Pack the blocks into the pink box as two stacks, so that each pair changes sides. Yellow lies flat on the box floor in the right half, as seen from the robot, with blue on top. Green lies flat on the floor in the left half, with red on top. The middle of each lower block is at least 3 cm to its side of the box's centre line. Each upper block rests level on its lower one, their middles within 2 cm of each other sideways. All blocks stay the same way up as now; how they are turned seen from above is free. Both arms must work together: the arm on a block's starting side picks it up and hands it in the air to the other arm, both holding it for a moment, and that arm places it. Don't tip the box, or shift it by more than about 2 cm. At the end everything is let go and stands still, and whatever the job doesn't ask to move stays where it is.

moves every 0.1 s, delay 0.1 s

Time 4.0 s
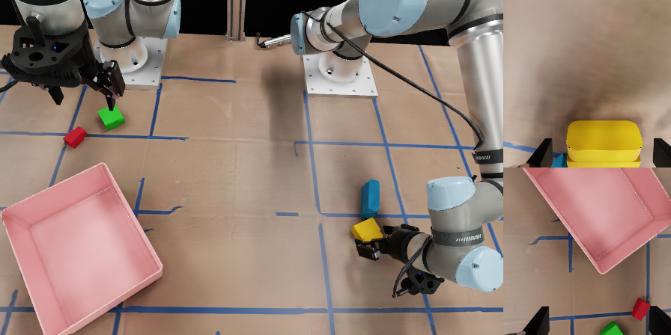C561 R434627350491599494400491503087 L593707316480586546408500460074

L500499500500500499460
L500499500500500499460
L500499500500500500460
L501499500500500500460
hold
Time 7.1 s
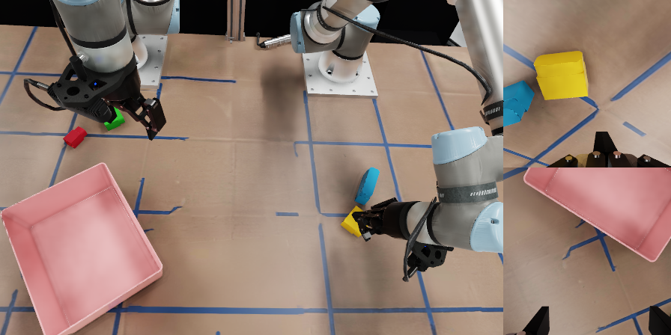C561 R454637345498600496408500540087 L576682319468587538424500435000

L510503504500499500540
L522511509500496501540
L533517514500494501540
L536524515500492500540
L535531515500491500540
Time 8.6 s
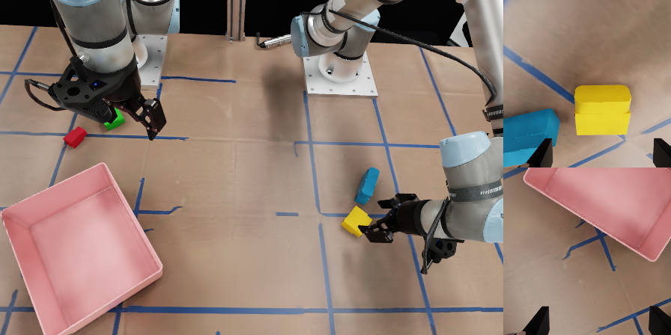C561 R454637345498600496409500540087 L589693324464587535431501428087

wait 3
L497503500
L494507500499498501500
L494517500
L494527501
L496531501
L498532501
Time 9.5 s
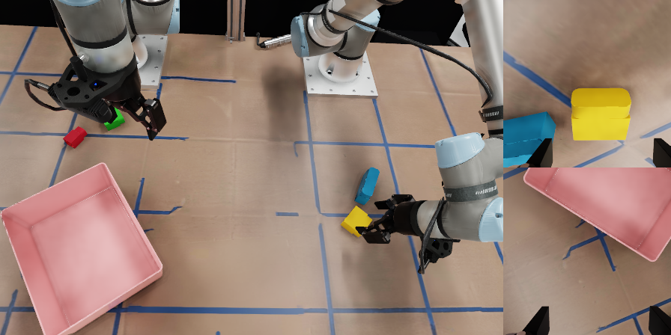C561 R454637345498600496409500540087 L588698324463587534432499427087

L499529500
L499525500
L499520500
L499516500
L499511501
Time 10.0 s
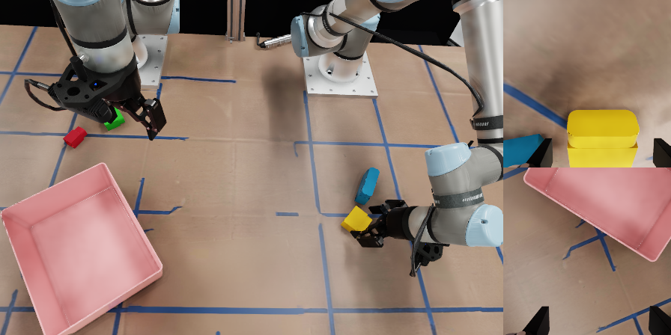C561 R454637345498600496409500540087 L587705324463587533432499426087

L499507501
L499504501500501500460
L499502500500501500460
L500501500500501500460
hold
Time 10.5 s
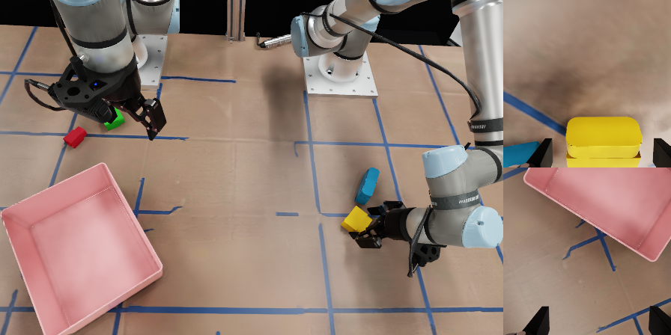C561 R454637345498600496409500540087 L587707325463586533432499427073

L500500500500500500460
L500500500500500500460
L500500500500500500460
L500500500500500500460
R503501499 L500493500
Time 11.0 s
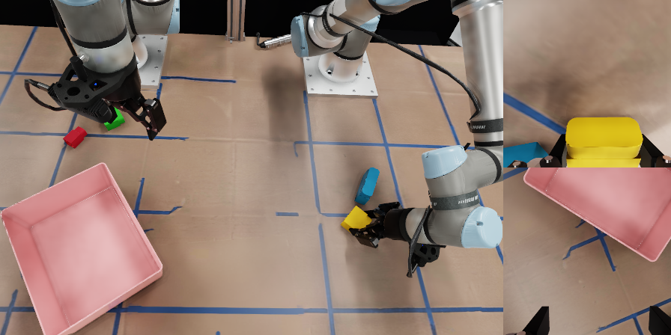C561 R454637345498600496409500540087 L587707325463586534432499427062

R506503499500501500500 L500487500
R513507497500504500500 L493470501500497500490
R520511495501507500500 L486455501500494499490
R529516492501513500500 L464445502500488499490
R535519491501518500500 L444441504500482500490
R541522489501525500500 L425445506500476500490
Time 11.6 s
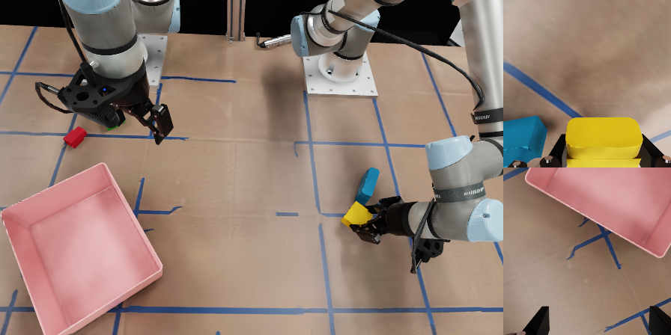C561 R459640343498600496412500547087 L582696325461587532436500423062

R545524488501530499500 L413451508500471500490
R547525488501534499500 L407458508500468500490
R548526488501536499500 L404464508500465500490
R549526488501537499500 L402469509500464501490
R549526488501538498500 L402472509500463501490
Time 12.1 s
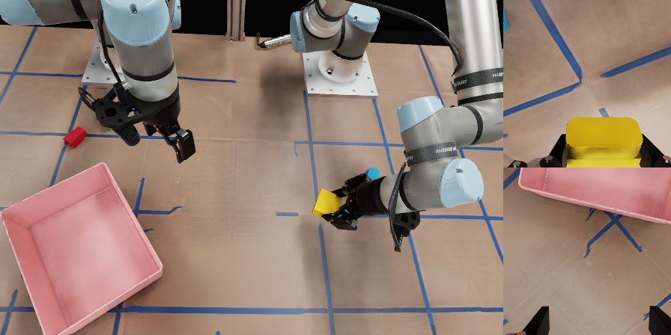C561 R472647340498600498432500574087 L556684328454587518464500407062

R549526488501537498500 L400475509500463501490
R548526488501536498500 L399477510500464501490
R546524489501531498500 L400479510500467501490
R543523490501527499500 L401480510499470501490
R539521491501522499500 L411483509499476501490
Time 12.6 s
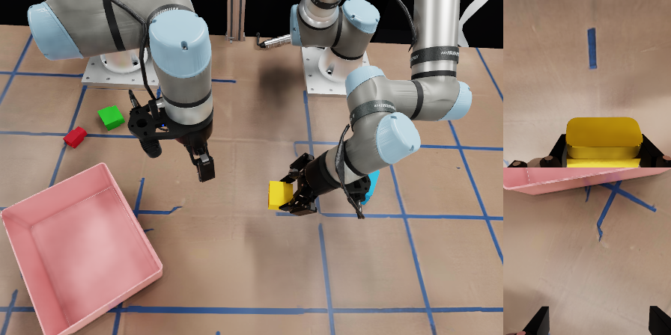C561 R486654336499600499463500593087 L526677331451587500500500400062

R534519492501517499500 L421485509499481501490
R527515494501512499500 L439488507500487501490
R521512495500508500500 L454491506500491501490
R514508497500505500500 L470494504500494500490
R509505498 L482496502500497500490
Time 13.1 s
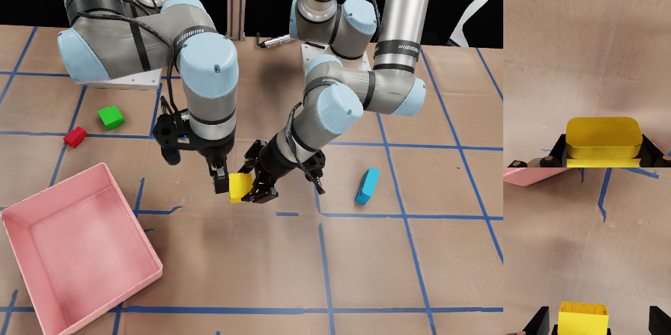C561 R495659333500600500478500597087 L506674333451587492516500401062

R505503499 L491497500
R503502499 L496498500
R502502499 L498498499
R501501500
hold
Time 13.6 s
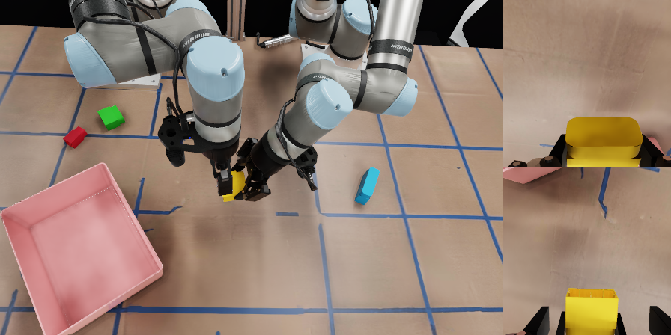C561 R496660333500600500479500598087 L503673334451587491518500402062

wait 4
R503507498500502500500
R506513497500503500500
R506523497500503500500
R505531498
R503534499
R501533500
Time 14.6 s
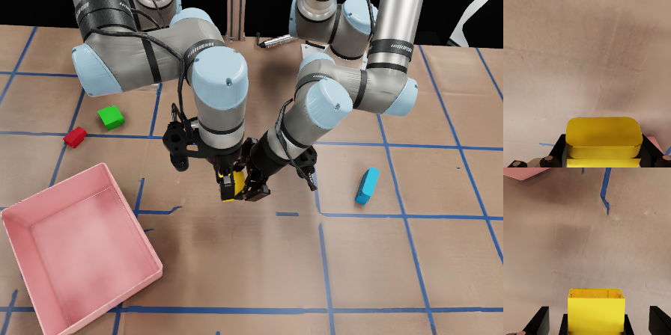C561 R497665332500600500481500598087 L503673334451587491518500402062

R500529500
R500525501
R500520501
R500516501
R500511501
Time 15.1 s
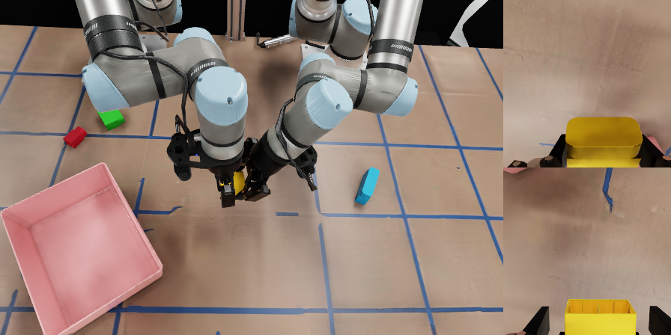C561 R498673332500600500481500598087 L503673334451587491517500402062

R500507501
R499504501501500500460
R499502501501500500460
R499500501500500500460
hold
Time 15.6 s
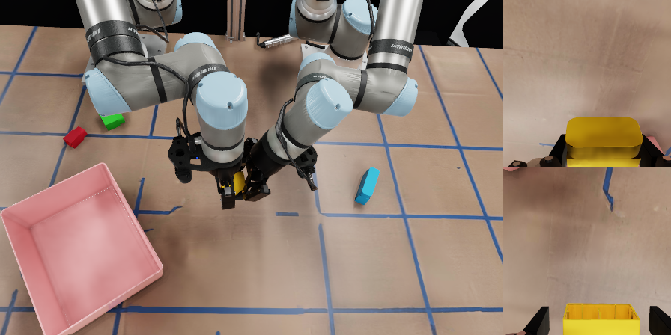C561 R498674332500600500481500598079 L503673334451587491517500402062

R499499500500500500460
R499498499500500500460
R499498499500500500460
R499498499500500500460
R499498499
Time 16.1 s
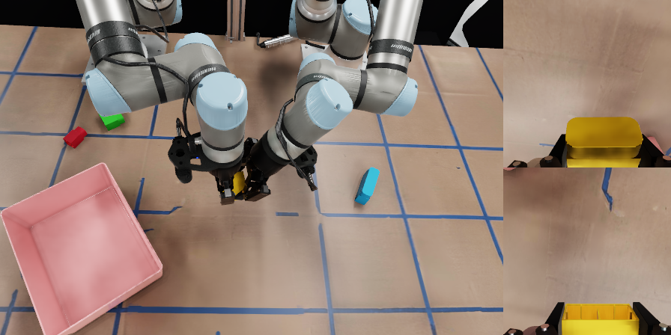C561 R497674333500600501481499598063 L503673334451587491518500402062

R499498499
R500498499
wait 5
L501501500500499500525
L500500500500499500525
L500501500500499500525
L500501501500499500525
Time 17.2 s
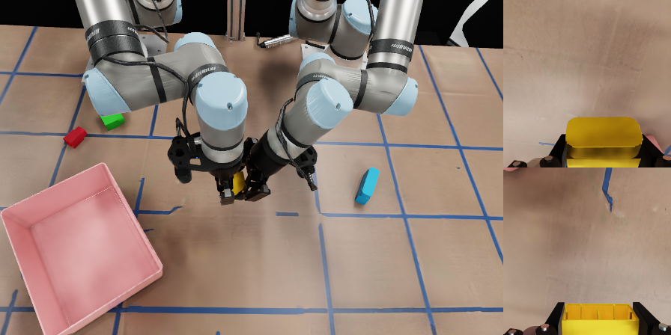C561 R498674332500600500481500598063 L503673333451587491518499402067

L506500502500500500521
L511499503500500500506
L527496506
L542495509500499500500
R494500499 L562496514500494500500
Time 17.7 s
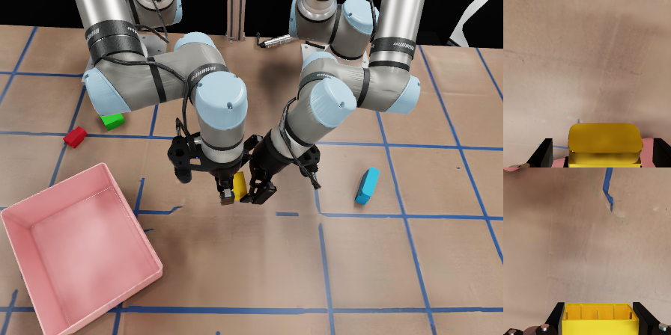C561 R498674332500600500481500598063 L507672334451587490519499402087

R488500498 L577497518500489500500
R471499493500499500490 L588500521500482500500
R456498488500498500490 L594503523500477500500
R434496482500495500490 L595505524500473500473
R417494477500493500490 L595506524500470500473
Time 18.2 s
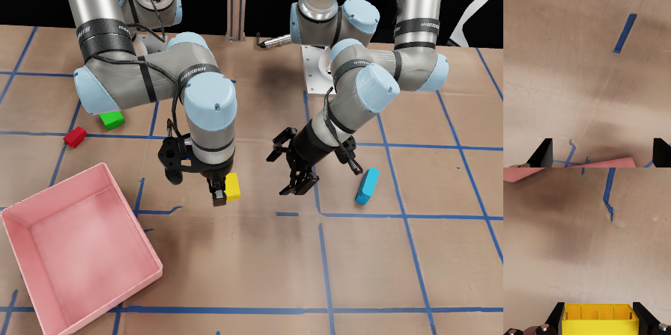C561 R490673330500600500481500598063 L532672339453587482534499406087

R403494473500491500490 L594508524500468500473
R395494471500489500490 L594508524500466500490
R391496470500487500490 L593510524500465500486
R389497469500486500490 L593510525500465500500
R388501469500485500490 L594512525500466500500
